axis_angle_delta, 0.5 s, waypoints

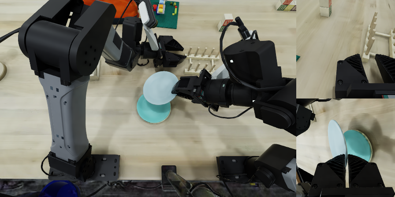R 210 -20 107, 34 63 -70, -17 -69 -71, 4. L 397 -59 41, 17 -96 -25, -98 -19 7, 32. Camera 22 57 530, 36 1 -93, 1 -100 -1

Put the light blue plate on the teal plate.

right position: -2.7 1.2 -2.7; rotation: 0.77 0.52 0.38 6.4; gripper: 0.0
left position: -0.4 0.8 3.2; rotation: -0.36 -0.86 -0.36 3.3; gripper: 3.8
